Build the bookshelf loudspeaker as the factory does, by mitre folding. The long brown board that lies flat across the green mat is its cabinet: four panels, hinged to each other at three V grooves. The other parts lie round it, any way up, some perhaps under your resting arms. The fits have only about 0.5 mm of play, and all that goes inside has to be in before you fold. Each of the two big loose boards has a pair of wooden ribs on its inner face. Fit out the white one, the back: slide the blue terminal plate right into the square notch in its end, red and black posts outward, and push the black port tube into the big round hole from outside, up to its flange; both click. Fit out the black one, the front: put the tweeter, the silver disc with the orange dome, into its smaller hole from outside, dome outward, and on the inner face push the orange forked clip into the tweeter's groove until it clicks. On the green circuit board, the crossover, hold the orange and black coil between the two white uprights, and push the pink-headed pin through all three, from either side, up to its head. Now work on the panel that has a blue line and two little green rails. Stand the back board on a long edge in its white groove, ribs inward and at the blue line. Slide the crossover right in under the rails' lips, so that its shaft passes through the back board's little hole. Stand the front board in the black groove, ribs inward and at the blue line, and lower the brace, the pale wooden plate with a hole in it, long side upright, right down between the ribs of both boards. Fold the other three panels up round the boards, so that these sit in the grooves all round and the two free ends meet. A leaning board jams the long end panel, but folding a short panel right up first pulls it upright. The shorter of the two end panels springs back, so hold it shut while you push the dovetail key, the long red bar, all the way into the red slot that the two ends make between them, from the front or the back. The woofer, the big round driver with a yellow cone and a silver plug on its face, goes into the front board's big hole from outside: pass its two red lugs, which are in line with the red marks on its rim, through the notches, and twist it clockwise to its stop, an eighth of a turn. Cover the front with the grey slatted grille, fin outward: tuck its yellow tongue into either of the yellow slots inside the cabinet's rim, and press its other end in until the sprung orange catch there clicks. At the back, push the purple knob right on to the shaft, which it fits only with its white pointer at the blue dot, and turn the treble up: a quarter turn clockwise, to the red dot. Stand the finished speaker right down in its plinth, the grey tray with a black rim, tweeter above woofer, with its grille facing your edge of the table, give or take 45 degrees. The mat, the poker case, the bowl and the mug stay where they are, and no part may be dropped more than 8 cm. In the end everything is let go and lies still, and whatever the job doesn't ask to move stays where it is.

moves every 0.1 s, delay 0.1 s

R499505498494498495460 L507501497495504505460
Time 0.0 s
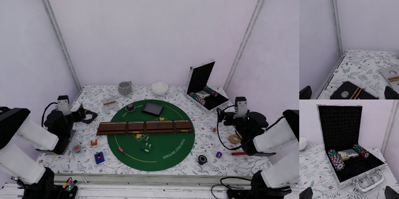C540 R600629387495508600600497506095 L395627389477504597597506522095

R499510496488496490460 L514501494490508510460
R498513495483494486460 L519501491486512514460
R497512496482492483479 L522500490484514517471
R496515498480489482485 L523509489481515518477
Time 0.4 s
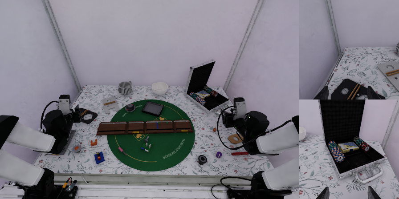C540 R600632384493520598599490509040 L398624386484508598598516515037

R496520496478488482500 L524516490478516519491
R496522494477486483500 L524515491479517519500
R494521492478485484500 L524510492481517519500
R494519492478484485500 L524508491482518519500
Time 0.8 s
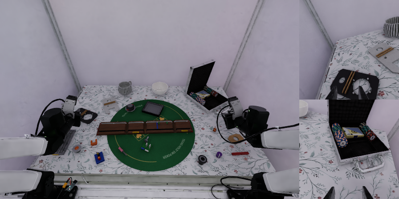C540 R599637383489539591596479521036 L403628383493524597595531499028

R493517491479483486500 L524507490483519518500
R494515490480481488500 L524506489484520517500
R494516489480480489500 L524505489484520517500
R493520488479479491500 L525504488485521516500
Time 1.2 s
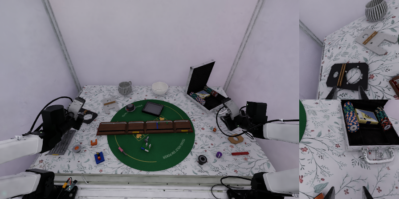C540 R599643381482560578588473540036 L410632380505541591586545475028

R491521487478478493500 L524503488486521516500
R491520487479477495500 L523503487487522515500
R491518486480476496500 L523502486487522515500
R491517485481476499500 L524501486488523514500
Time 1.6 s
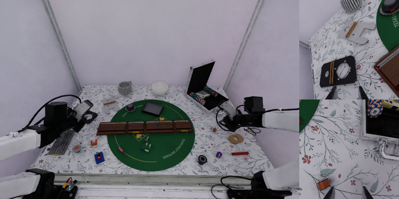C540 R597649379475574562578477558036 L416634376513554583574550455028

R490516484481475500500 L525501486488524513500
R490515484482475503500 L524504486488524512500
R489515484483474505500 L524507486487524512500
R490509486488480506500 L525507485487525511500
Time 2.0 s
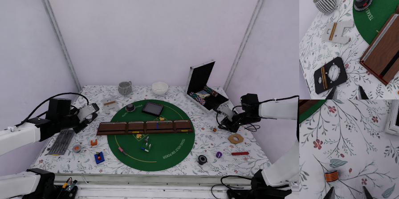C540 R596655377466585541564489576036 L422636373522566572557552436028

R491502489492487505500 L525505485488525511500
R492495492497492504500 L525505485488526509500
R494492497499495504500 L525505484488526509500
R495491500500496504500 L525506483488526508500
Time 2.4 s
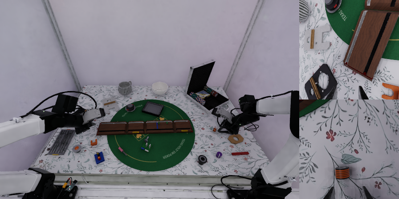C540 R595659373461587529555497583036 L429640369529578555532546417028

R495491502501497504500 L525506482488527507500
R496492502501498503500 L525506482488527506500
R498496500 L525506482488527505500
R499499499 L525506481488527504500
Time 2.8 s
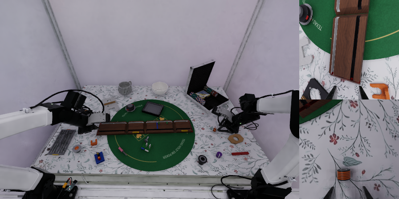C540 R594657374458586529553498585036 L435643365533585540511538408028

L526506480488527503500
L525507480487527501500
L526507480487527500500
L526507479486527499500
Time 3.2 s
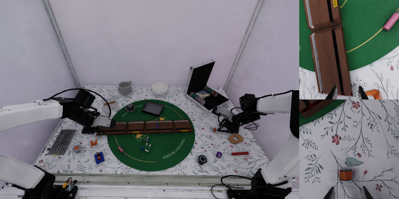C540 R594657373457586528553499585036 L442647360536591519485526405028

L526507478486528499500
L526506477486528498500
L526507475485527497500
L524507475485525496500
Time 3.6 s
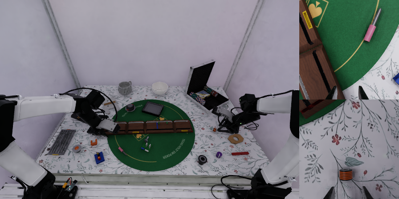C540 R594657373457586528553499585036 L448651357537593501464515408028

L521505476486522496500
L518502479487519495500
L513498483490514496500
L511497485491511496500
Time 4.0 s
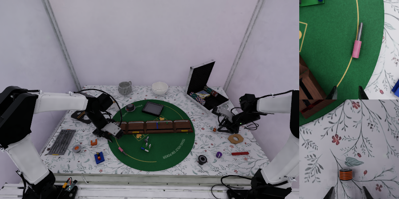C540 R594657373457586528553499585036 L454655352536592483445506416028

L510497486492510496500
L511497486491509496500
L511498486491509496500
L511498486491508496500
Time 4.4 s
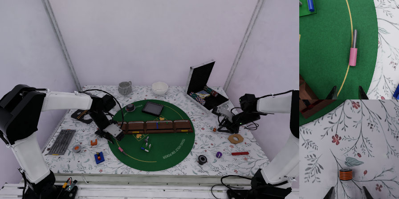C540 R594657373457586528553499585036 L456656351536590477439504421028

L510497487491508496500
L508496488492506496500
L506494490493505497500
L504493490494503497500
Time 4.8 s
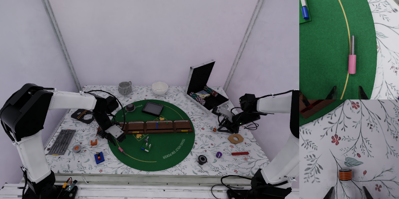C540 R594657373457586528553498585036 L458658350536589472435502424028

L504492491495502497500
L504493492495502498500
L503493492495501498500
L503493493495501498500
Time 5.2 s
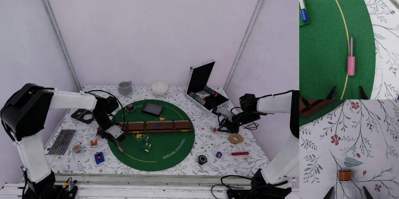C540 R594657374457586529553498585036 L459657349536588470434502425028

L501496494496501499500
L500498496
hold
hold
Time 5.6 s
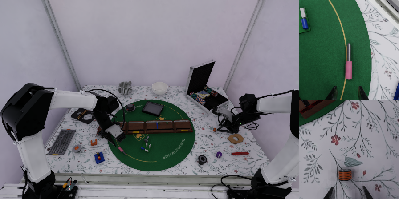C540 R594657374457586529553498585036 L459656347537587467433500425028

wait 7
R495504500 L503505499
R491508500500499500500 L506509498
R489510500499498501500 L507511497
R488514499 L507513497
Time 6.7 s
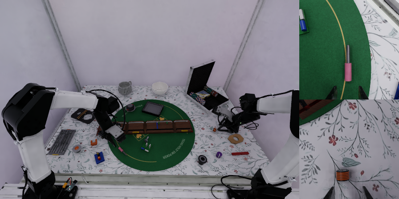C540 R594657375458585530554497584036 L460656347537587466432500426028

R487517496497498501500 L504514496
R488518496497499501500 L503515495
R490516494497499501500 L501514495499497501500
R491518493497499501500 L502513495499497501500
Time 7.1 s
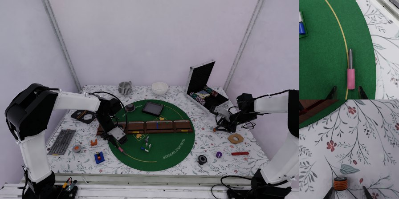C540 R592658377457585531553496585036 L462659346537587467431501427028

R491520492496499501500 L502513495499497501500
R491520491496499501500 L502512495499497501500
R491519490495499501500 L500510495499497501500
R492519488494499501500 L499508497499497501500
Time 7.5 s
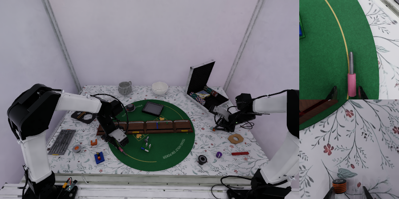C540 R592658378457584533553494584036 L463661345537587467432501427028

R493520487494498500500 L498506497
R493520486494498500500 L498505497
R493519486494498500500 L498505497
R493520486494498500500 L498504497
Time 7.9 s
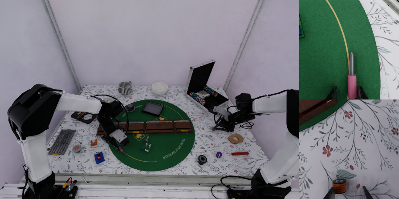C540 R591658379457584533553494584036 L463662345537587467432501426028

R493520485493498500500 L499502498
R494519486493498500500
R497517488494499499500
R498508492497499500500
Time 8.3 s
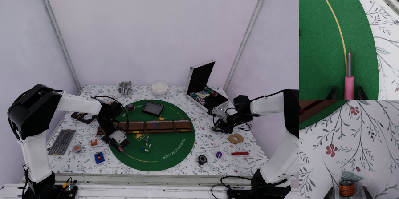C540 R590662377457585529552497585036 L462663345537587467434500425028

R498503495
R498501497
R498501497500500500476 L500500500500501499479
R498501497500500500476 L500500500500501499479
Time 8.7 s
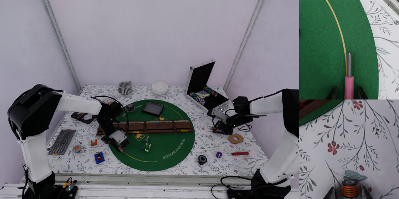C540 R590663376457586528552498585032 L462663345537587467434500425024

R499501497500500500485 L500500500500501500488
R500501499500500499493
R500501499500500499493
R500501499500500499493
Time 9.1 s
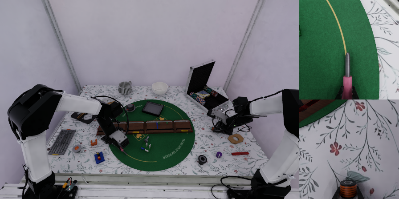C540 R589663375456585528552499585019 L463663345537587467434500425010

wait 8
R501491499 L500490500
R501481500500500500490 L500481500
R496471499 L502472502503499499490
R490461499500500501504 L504465504507499497490
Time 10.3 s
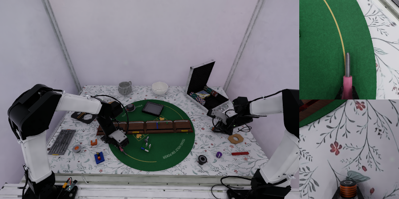C540 R589663374456586526552500585019 L462661344536587465433498425010

R476459499501499501500 L508470508513497494504
R465462497501499502490 L512476513518495492500
R465472494 L512487515518494492500
R463479492498502502504 L511497516518493493490
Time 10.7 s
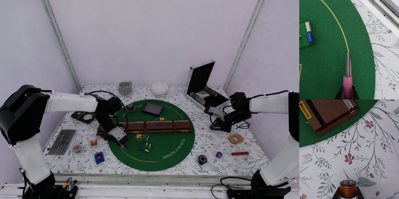C540 R580654373455586525548499588019 L465654344541587474433509426010

R464483491497503502500 L512501519518492492490
R459485489497503503500 L514501521519492491504
R470487492498503503490 L513496521517493492500
R471488493499504503490 L515494523518492490500
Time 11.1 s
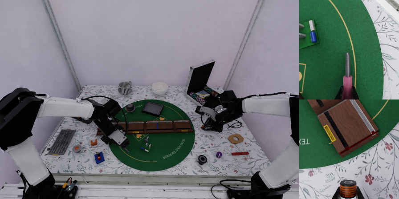C540 R567652369454586521547503588019 L466657345545588484436519425010

R469488494499504503504 L515493524518491489490
R460487492500503503500 L515495522519491488490
R468487495501502503490 L514492521517492489504
R469486497501504504490 L516491523517492488500
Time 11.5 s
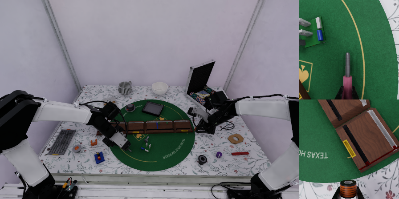C540 R558652365453586518546506588019 L468659347549587493440528425010

R468486499501504504504 L517490525518491487500
R459485496501503505500 L517490525519491485490
R466485498502502504490 L515488522517492487490
R465483501502503505490 L516485524518491486504
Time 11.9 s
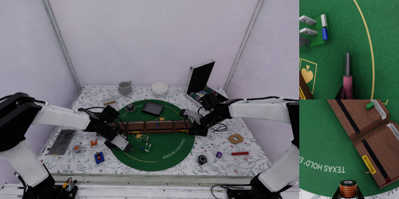C540 R548651361452586516546509588019 L470662349555583503445539426010

R464483504501504505504 L517485525518491485500
R454481502501503506500 L517486524519491483500
R462482506502503506490 L514486522516492486490
R461483506502503506490 L514487521515491486490
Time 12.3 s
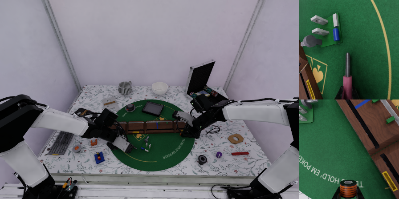C540 R536650357450586513545512589019 L473662352563576515453554430010

R461483505501504506504 L514489521515491485504
R451482503501502506500 L514491522515490483500
R459482504501502506490 L512491520513491485500
R460482505501503507490 L508491516509492489490
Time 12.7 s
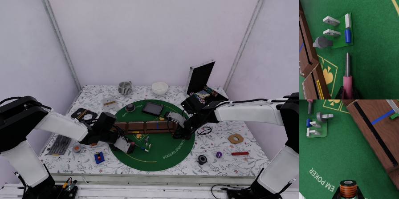C540 R527649354449585512545515588019 L476662355569568524460563434010

R460482504500503507504 L504492512506494493490
R451481502500502507500 L502492510505494495504
R458482503501501507490 L501492509504495496500
R458482502500502507490 L501492508504495496500
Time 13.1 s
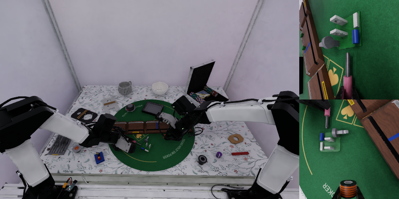C540 R515648351446584509543519588019 L477661356571564528465567435010

R458482502500503507504 L501492508504496496490
R451481501499502507500 L502492507503497496490
R450487498499501508490 L502492506503498497504
R456492500499501508490 L503493504502499498500
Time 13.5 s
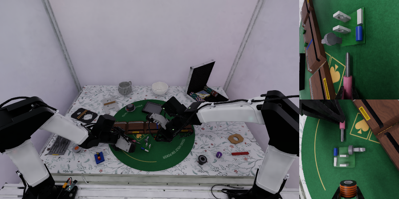C540 R505647349444583507543522588019 L477661357571563531468569435010

R466495502499502507504 L503495502
R474498506500502506500 L502496501501501499490
R479497508502502507490 L502497501
R483496509503501507490 L502497500501501499504
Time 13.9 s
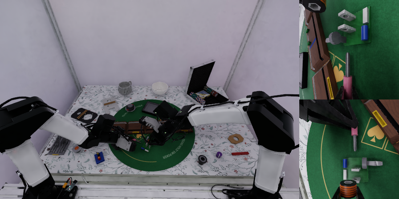C540 R498652347444583504543525586019 L477660358571562533469570435010

R485494509503501507504 L502497500
R488497507502501505500 L502498499
R491501505502500504490 L501498500500501500490
R493504504501500503490
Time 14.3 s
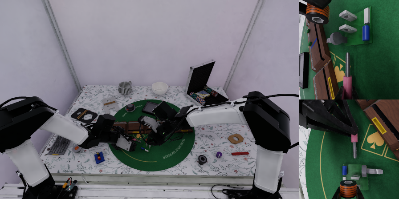C540 R496652348441581506543525587019 L477660358572562533470570436010

R494505503501500503504 L501498500500501500504
R494506503
R494503503501500503490 L501498499
R494500503501500503490 L501498499500501500490
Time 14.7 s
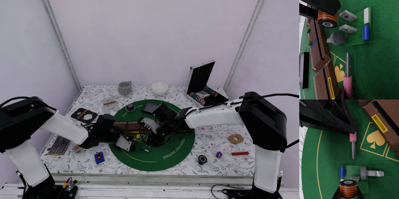C540 R496655348441581506543525587019 L477660358572562533470570435010

R494497503501500503504
R494496503501500503500 L501499500500501500504
R495496502501500503490
R496498501
